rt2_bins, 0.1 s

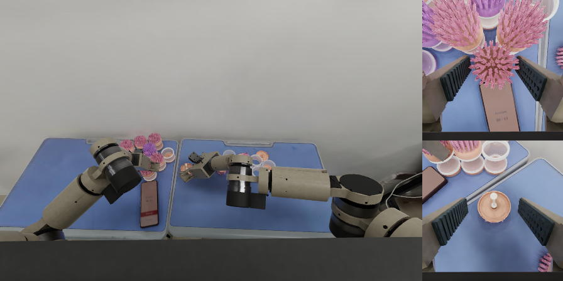R 453 83 54, 38 51 -77, 78 -62 -3, 64. L 447 236 55, 35 -1 -94, -3 -100 0, 57. Base. Head 0 53. Camera 78 0 721, 60 -1 -80, -1 -100 0

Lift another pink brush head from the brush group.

0 128 127 132 130 132 124 22 128 128 128 128 128 128 136 128 128 128 128 128
